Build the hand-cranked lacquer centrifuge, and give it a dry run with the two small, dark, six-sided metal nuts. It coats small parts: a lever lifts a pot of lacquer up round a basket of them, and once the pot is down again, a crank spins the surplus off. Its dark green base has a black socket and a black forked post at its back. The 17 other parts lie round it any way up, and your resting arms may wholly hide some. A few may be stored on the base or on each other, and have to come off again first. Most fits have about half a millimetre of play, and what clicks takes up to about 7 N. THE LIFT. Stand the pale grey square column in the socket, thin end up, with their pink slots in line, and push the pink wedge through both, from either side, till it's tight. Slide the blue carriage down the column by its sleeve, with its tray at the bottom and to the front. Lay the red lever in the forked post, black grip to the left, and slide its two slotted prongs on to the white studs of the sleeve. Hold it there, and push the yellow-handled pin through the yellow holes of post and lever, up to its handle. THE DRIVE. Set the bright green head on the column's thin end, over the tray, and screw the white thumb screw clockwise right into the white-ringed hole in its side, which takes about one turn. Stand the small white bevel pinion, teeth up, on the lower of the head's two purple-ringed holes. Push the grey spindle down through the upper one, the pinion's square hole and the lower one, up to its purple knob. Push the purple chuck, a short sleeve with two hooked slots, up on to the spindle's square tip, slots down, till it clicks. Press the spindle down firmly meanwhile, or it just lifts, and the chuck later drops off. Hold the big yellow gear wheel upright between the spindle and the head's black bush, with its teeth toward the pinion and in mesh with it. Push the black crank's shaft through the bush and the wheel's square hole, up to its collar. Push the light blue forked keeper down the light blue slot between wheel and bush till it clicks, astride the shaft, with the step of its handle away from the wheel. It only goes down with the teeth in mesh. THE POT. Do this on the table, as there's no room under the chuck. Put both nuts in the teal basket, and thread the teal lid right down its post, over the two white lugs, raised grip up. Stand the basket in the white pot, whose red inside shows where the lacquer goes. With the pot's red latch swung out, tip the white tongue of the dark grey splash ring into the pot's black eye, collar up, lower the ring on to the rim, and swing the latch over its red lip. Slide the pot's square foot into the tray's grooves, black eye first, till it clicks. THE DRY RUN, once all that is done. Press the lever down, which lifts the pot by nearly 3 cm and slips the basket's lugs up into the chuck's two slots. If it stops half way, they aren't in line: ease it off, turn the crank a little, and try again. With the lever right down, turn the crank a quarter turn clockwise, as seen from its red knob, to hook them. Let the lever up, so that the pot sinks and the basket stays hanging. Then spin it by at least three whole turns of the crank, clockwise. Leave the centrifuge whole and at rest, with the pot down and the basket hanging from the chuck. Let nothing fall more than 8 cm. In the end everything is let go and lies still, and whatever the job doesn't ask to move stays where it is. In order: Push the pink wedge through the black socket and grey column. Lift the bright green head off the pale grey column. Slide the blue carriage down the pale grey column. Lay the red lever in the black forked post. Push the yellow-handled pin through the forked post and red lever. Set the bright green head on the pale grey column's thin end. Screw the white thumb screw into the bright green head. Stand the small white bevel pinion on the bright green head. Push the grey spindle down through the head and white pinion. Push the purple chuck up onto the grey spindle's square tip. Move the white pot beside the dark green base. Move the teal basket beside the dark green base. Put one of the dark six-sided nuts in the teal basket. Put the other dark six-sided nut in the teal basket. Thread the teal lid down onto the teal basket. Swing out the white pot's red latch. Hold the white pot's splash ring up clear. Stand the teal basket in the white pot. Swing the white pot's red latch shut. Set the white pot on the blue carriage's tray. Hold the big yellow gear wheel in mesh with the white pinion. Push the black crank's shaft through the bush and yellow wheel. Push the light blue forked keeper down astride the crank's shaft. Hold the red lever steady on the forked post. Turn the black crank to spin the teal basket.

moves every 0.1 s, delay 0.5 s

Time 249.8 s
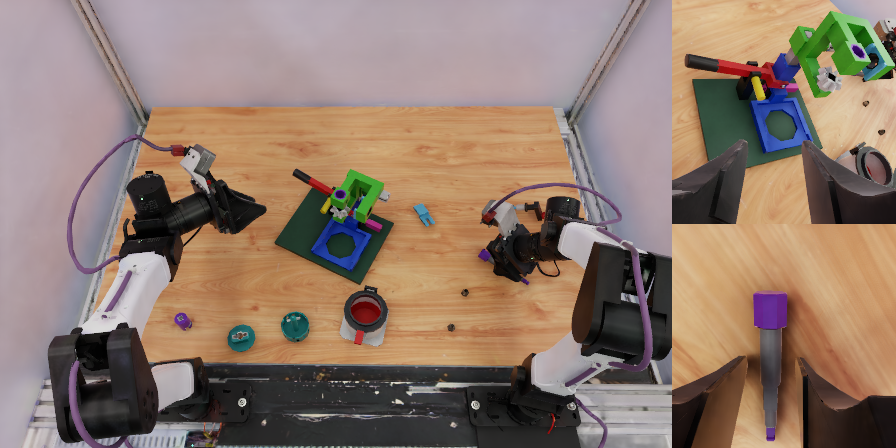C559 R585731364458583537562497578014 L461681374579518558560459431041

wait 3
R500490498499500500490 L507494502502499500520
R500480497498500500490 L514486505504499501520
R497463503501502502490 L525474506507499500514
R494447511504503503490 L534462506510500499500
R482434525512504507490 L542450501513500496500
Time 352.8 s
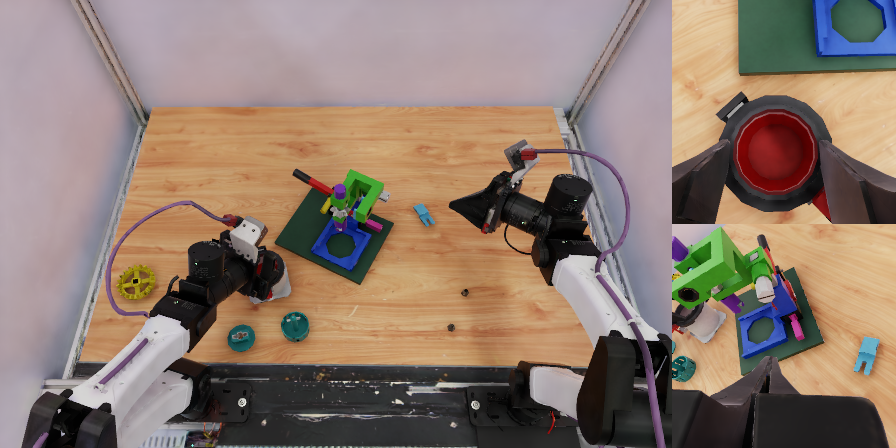C559 R551680373424518562563540566000 L460714358546550573585498448066

L500502499
L500502499
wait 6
L499501499500500501516
L499501499500500501516
L499501499500500501514
hold
hold
hold
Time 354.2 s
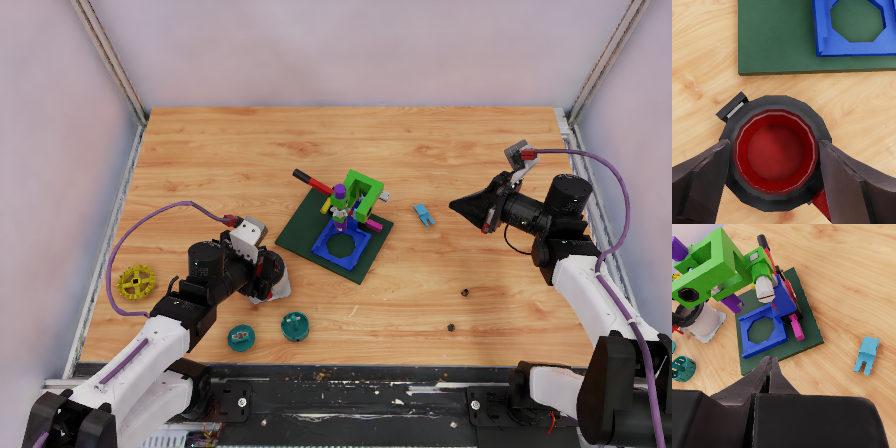C559 R551680373424518562563540566000 L460714358546550573585498448066

hold
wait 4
L501492498
L501484498498500500500
L502470497498502501500
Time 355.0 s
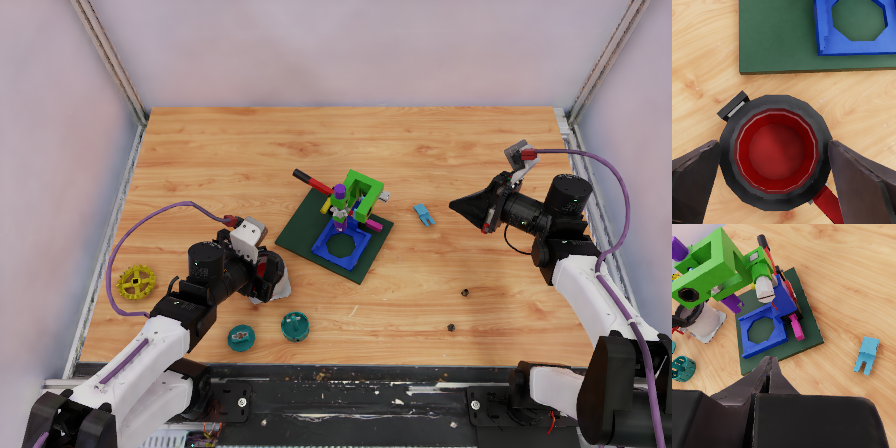C559 R551680373424518562563540566000 L460714358545551573585499448080

L504456498498503502500
L517465487494514508500
L528482473488524514500
L534503457483534521500
L534514449479538525500
L528513446481539524500
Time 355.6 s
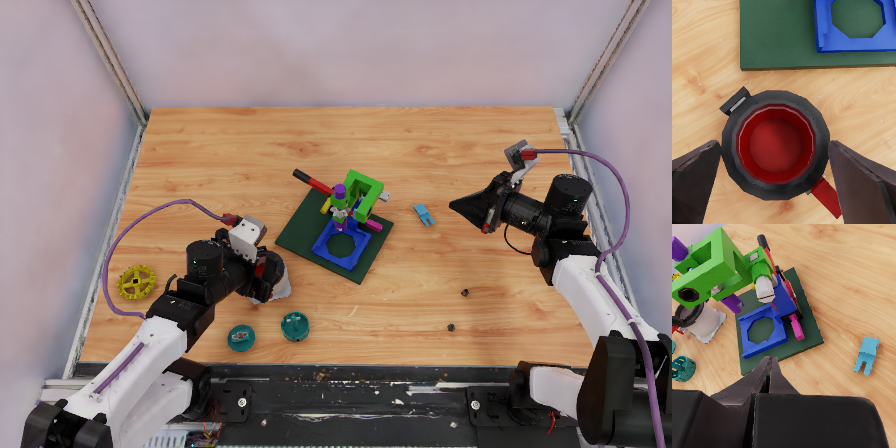C559 R551680373424518562563540566000 L460708357545552573585499447080

L523507446483539522500
L516504451486535518500
L513502454488532516500
L509510465490524511500
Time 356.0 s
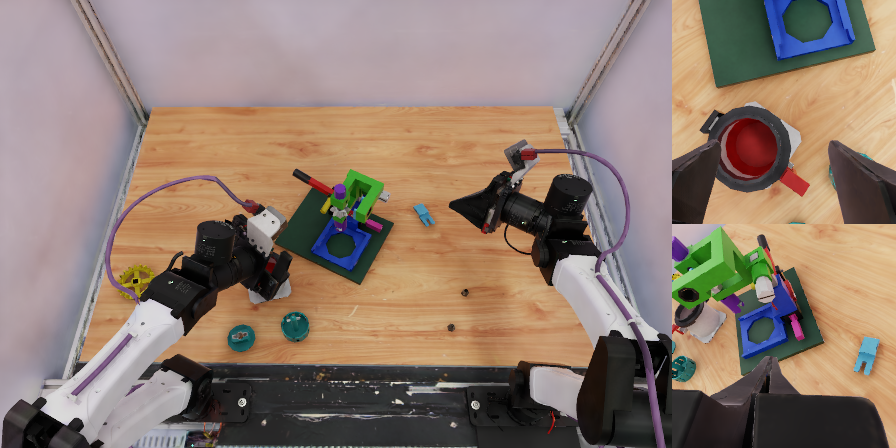C559 R551680373424518562563540566000 L470703349553566553567506426080

L507517474492517507500
L503518485494510503500
L502517490495505501500
L503511493496504499500
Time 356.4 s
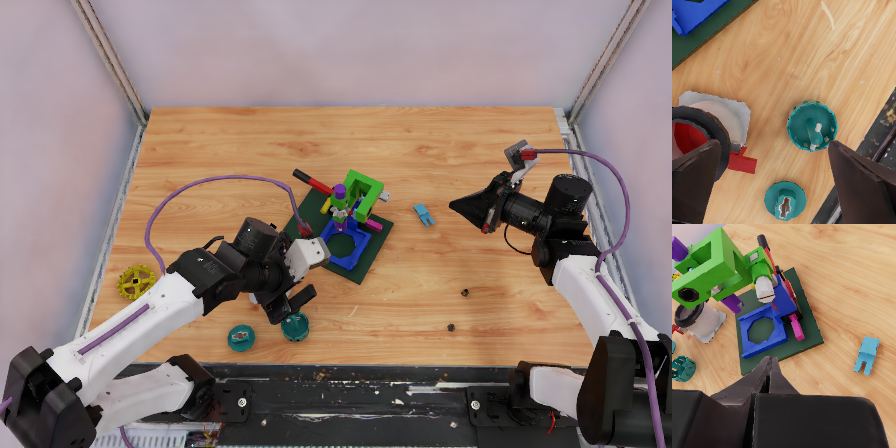C559 R551680373424518562563540566000 L477706334550584521532505405080

L506504496498503498500
L507500498498502497500
L507500498498502497500
L507500497498502497500
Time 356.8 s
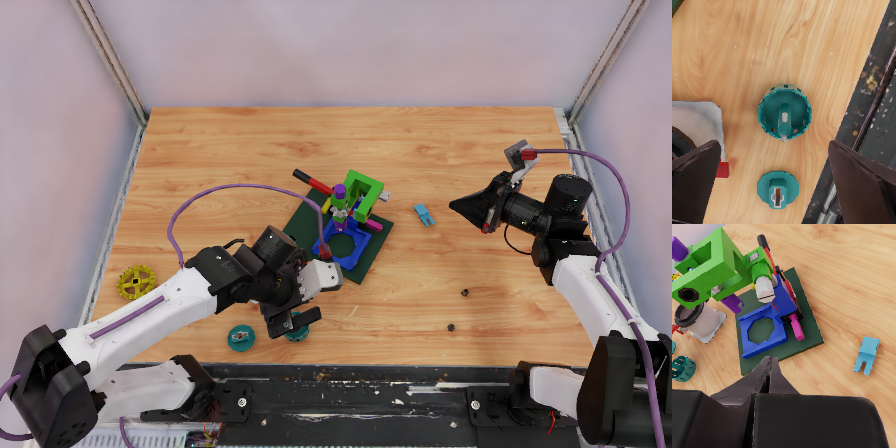C559 R551680373424518562563540566000 L476711330546588513523502403080

L506500497498502497500
L505500497498502498500
L504500497
L502500498
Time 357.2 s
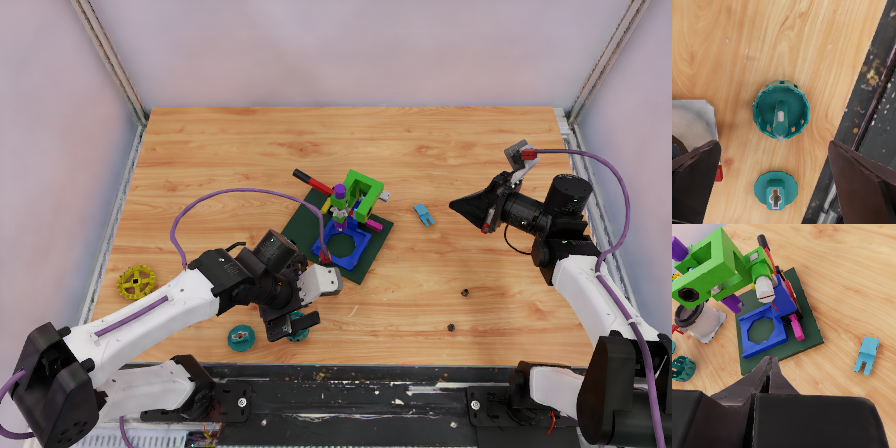C559 R551680373424518562563540566000 L476712329546588512522502402080

hold
hold
hold
hold
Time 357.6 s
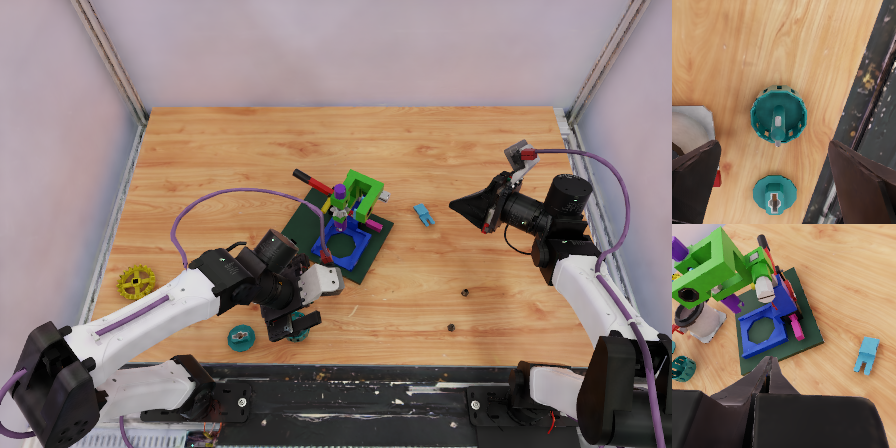C559 R551680373424518562563540566000 L478712329547587510521500402080

L500504501500499500465
L499510502500499499465
L499515502500499499475
L499518501
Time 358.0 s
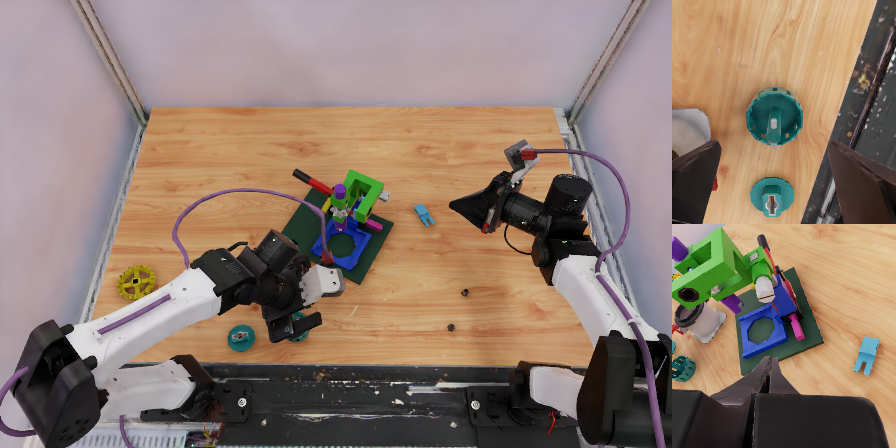C559 R551680373424518562563540566000 L478712328548587509520499402080

L500512503
L501510504
L501509504
L500510503
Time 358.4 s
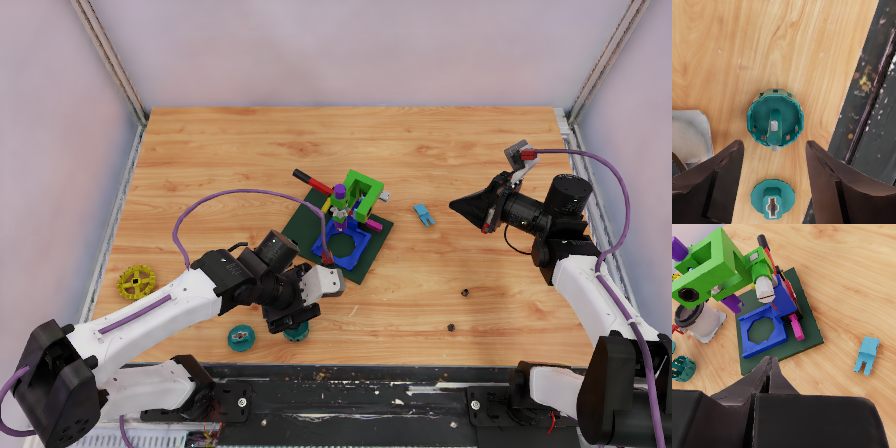C559 R551680373424518562563540566000 L478715328548587509520499402046

L499511502
L499511503
L499511502
L499508502
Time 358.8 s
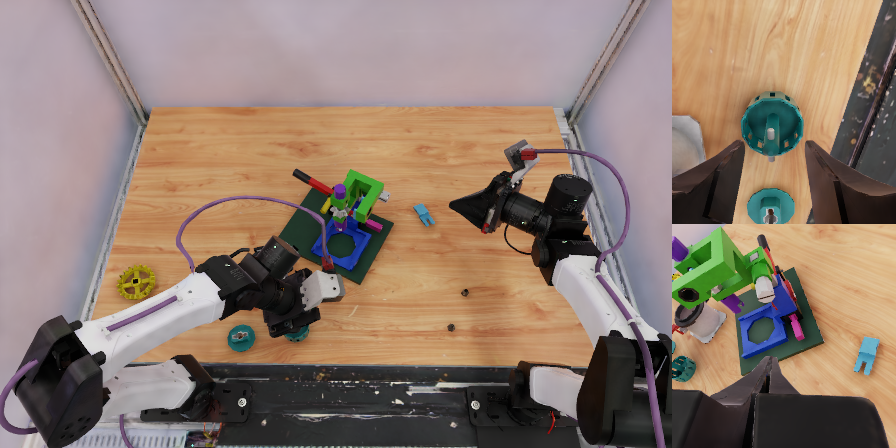C559 R551680373424518562563540566000 L478718328549587509519499402046

L499505503
L499502503
L499502502
L498502502
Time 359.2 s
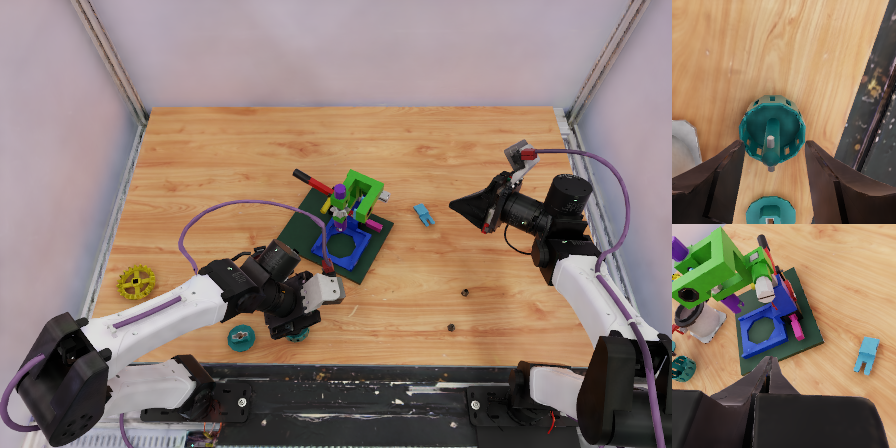C559 R551680373424518562563540566000 L478721328548587509519499402046

L498503501
L498502501
L498502500
hold
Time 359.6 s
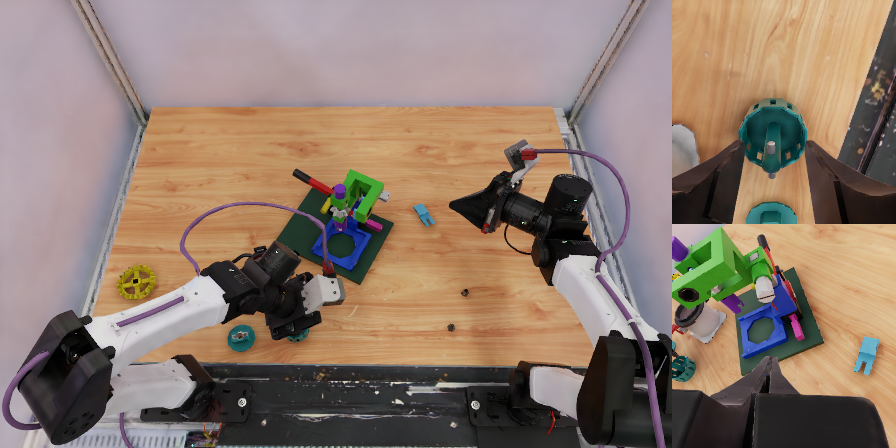C559 R551680373424518562563540566000 L479721328549587509519500402046

L499500500500500500460
L500500500500500500460
L500500500500500500467
L500500500500500500489
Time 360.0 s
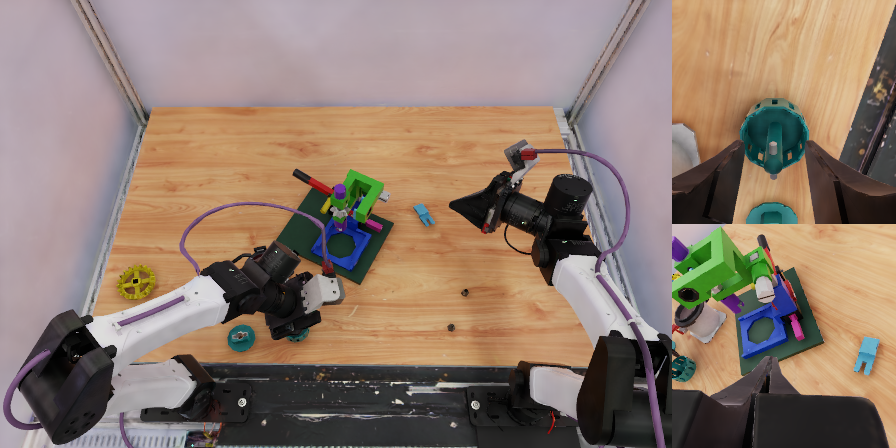C559 R551680373424518562563540566000 L478722329549587509520499402046

L500500500500500500489
L500500500500500500489
hold
hold
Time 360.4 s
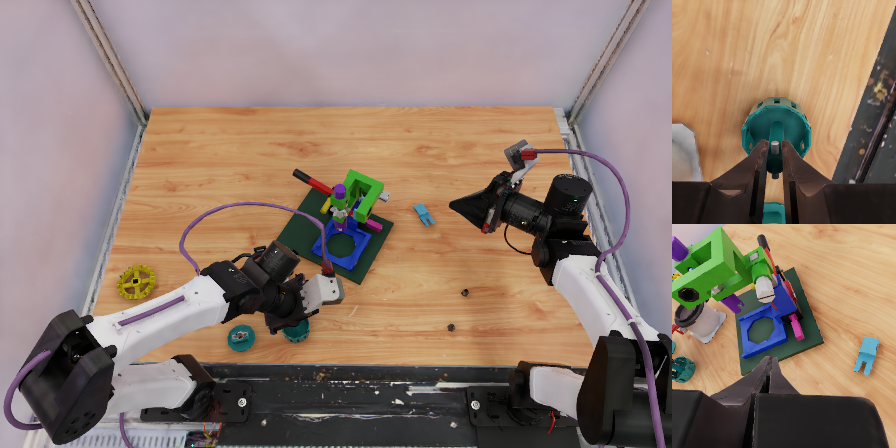C559 R551680373424518562563540566000 L478722329549587509520499402011

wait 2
L499489499499500501490
L498478499
L506460501500502500490
L514444505501505499490
L533441506500511499490
L546448504498517501490
L559466497494523504490
L563477495493525506490
L566487495495528505490
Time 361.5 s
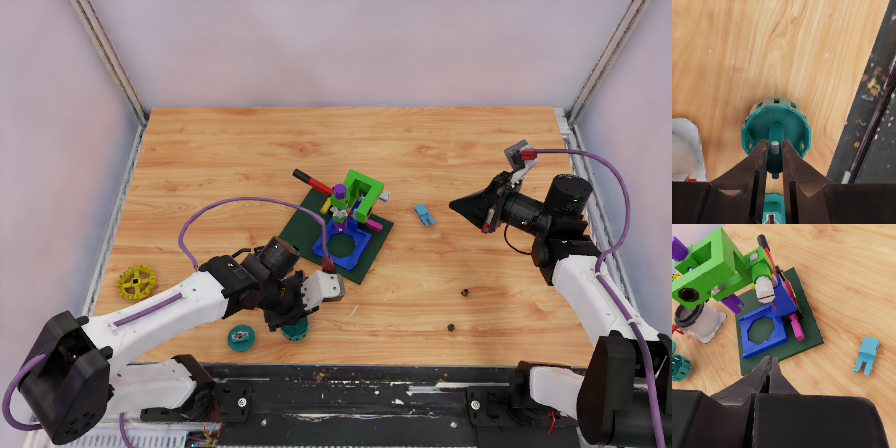C559 R551680373424518562563540566000 L481711331550586510519500402011

L569488496498531502490
L566500501500533500490
L561511505501534499490
L547522512502531497490
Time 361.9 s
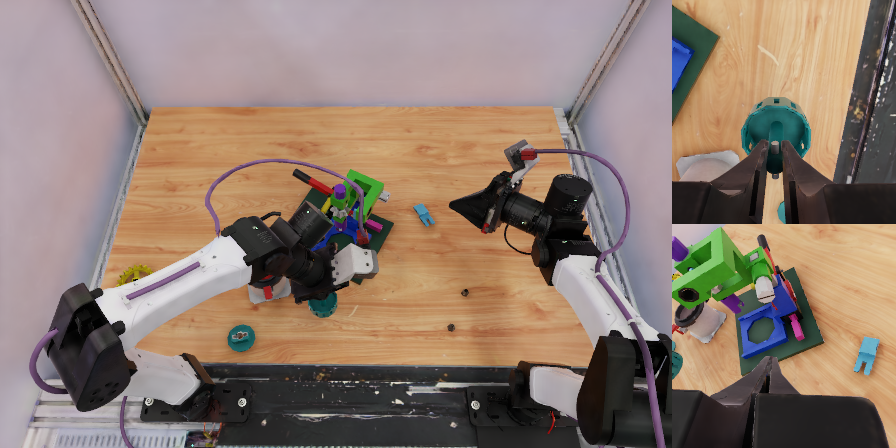C559 R551680373424518562563540566000 L498701334549587499501498400011

L538527516503529496490
L522530510502521497490
L514529506502514497490
L506522501501508497490
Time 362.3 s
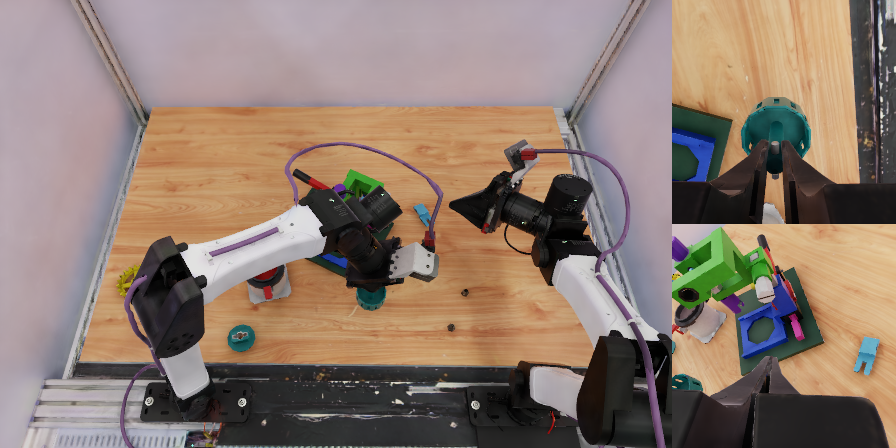C559 R551680373424518562563540566000 L521702337546588485472498404011

L504516499500504497490
L503509499499503498490
L504504499
L503501499
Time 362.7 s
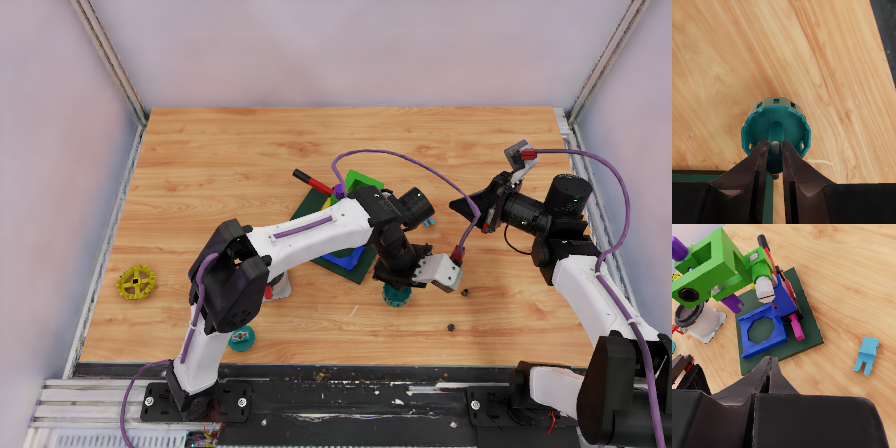C559 R551680373424518562563540566000 L529714341541588476452499413011

L502500498
L502499498
L501499498
L501499498
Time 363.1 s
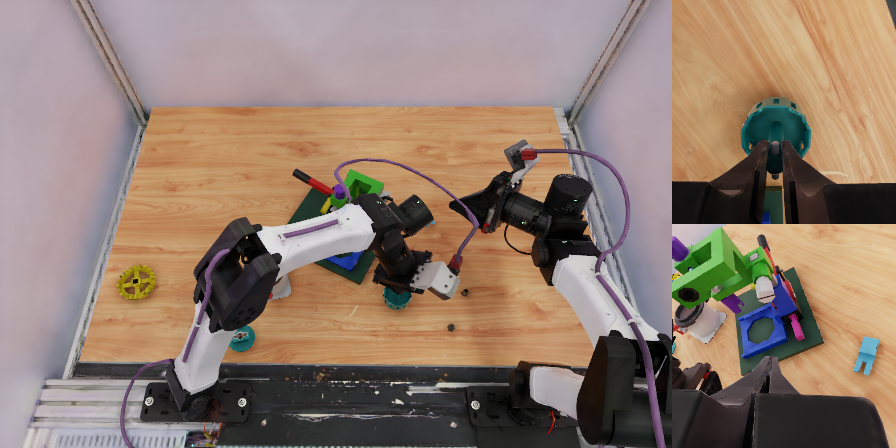C559 R551680373424518562563540566000 L530718341542587476449501414011

L501499498
hold
hold
hold
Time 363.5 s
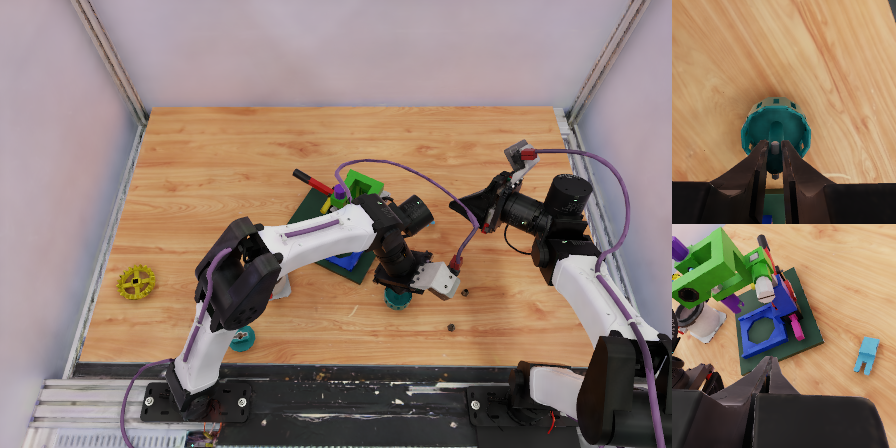C559 R551680373424518562563540566000 L530718341542587475448501415011

hold
hold
hold
hold
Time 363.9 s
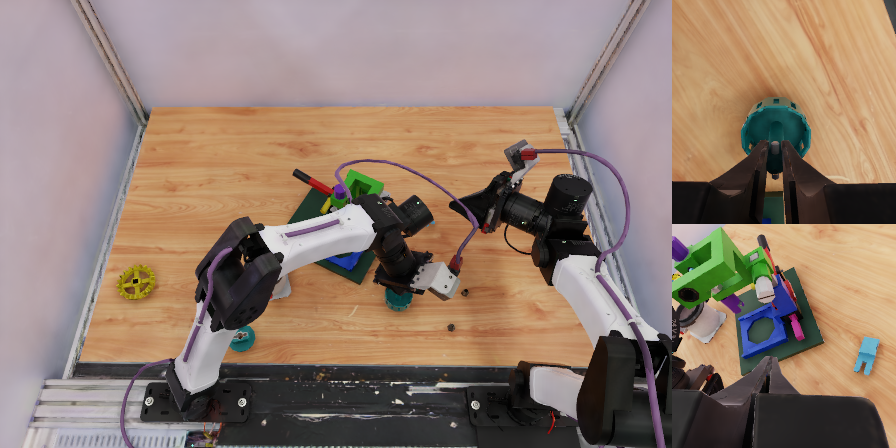C559 R551680373424518562563540566000 L530718341543587474448500415012

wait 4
L499503499
L499506499
L499508499
L499511499
L499514499
L498517499
L498515499
L499511499
L500507500
L500506500
L499506500
L499506500
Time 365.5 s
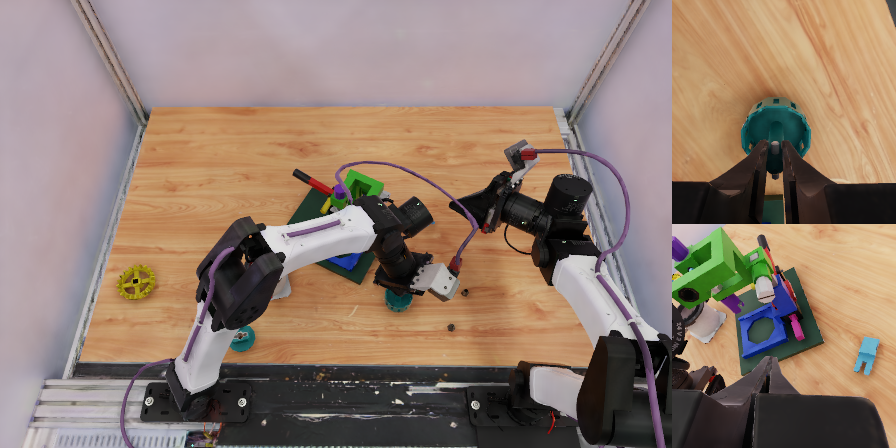C559 R551680373424518562563540566000 L530720340542587474448500415012

L499506499
L499504500
hold
hold
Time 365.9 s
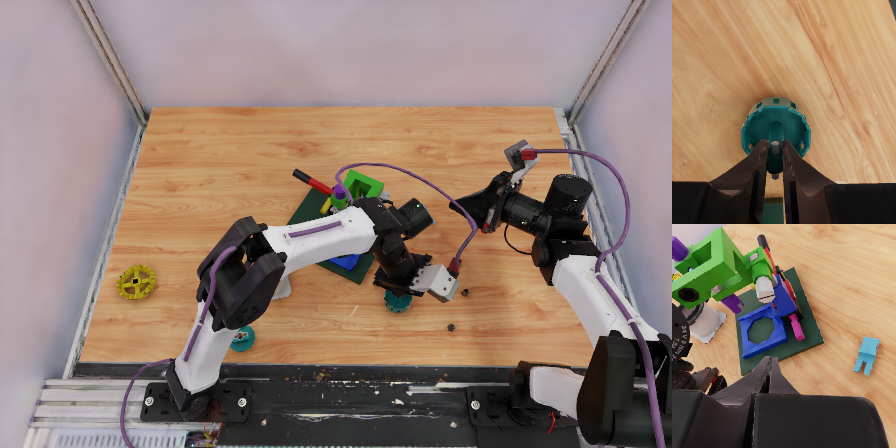C559 R551680373424518562563540566000 L530721341543587474448500415012

hold
L499500500499500500516
L499500500499500501516
L499500499499500501515
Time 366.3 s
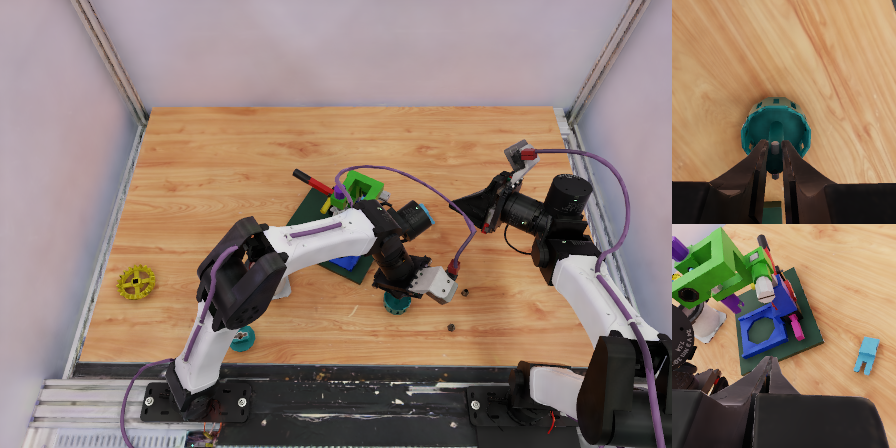C559 R551680373424518562563540566000 L530722340543587474448500415012

hold
hold
hold
hold
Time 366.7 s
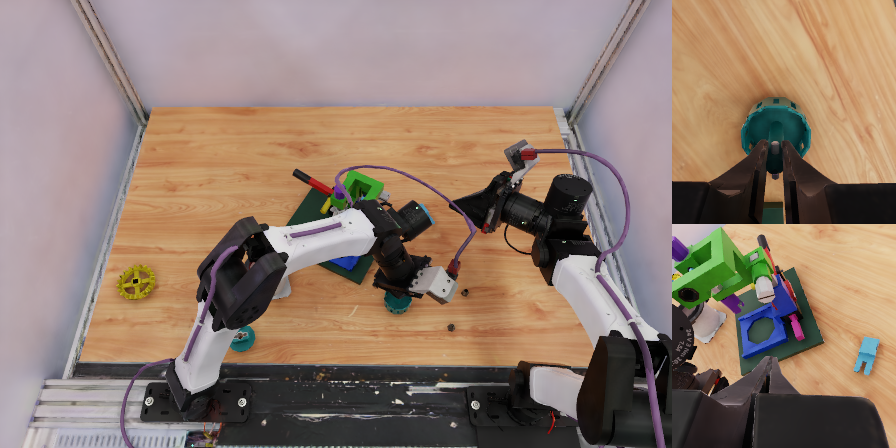C559 R551680373424518562563540566000 L530722341543587474448500415025

hold
L501498501
L501498501
L501499501
hold
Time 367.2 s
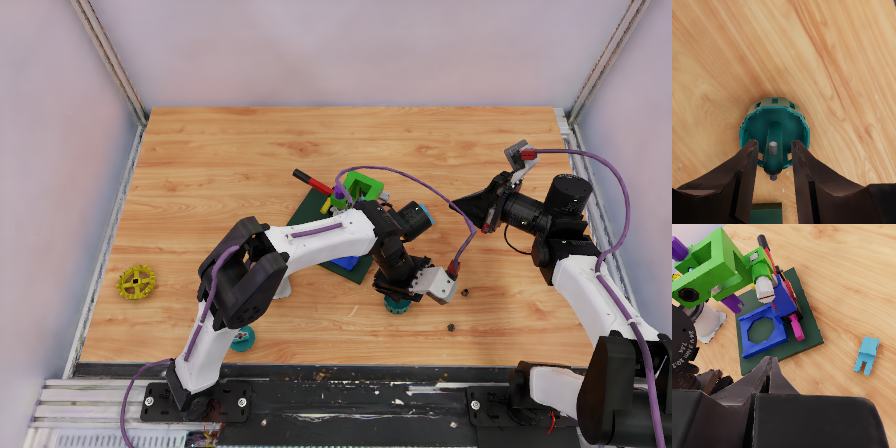C559 R551680373424518562563540566000 L530723340542587474448499415026

hold
R500506503493504501540 L500488500500500500540
R501513505485507501540 L499477499500500500540
R503524508474513502540 L495465502503501500535
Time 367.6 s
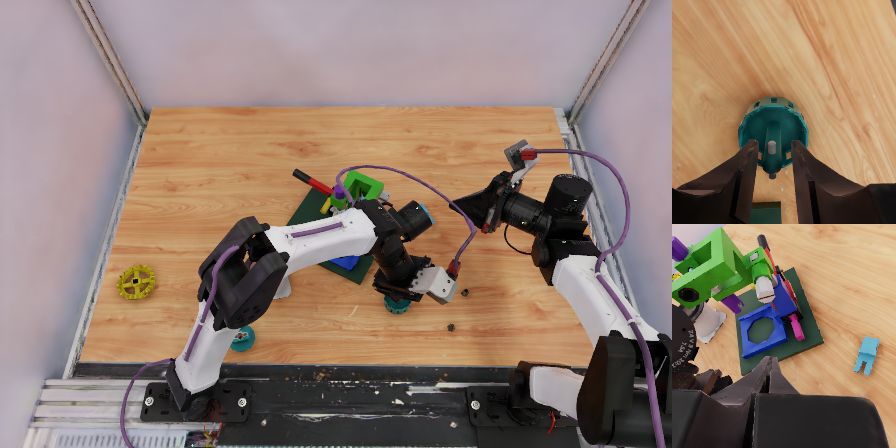C559 R551680373424518562563540566000 L530722340542587473448499415026

R505533509465518502528 L490459503506502501509
R506545504456523500524 L473451506516506500506
R508554498449527498514 L460441510526510497500
R512559488444530494500 L445436512534512497500
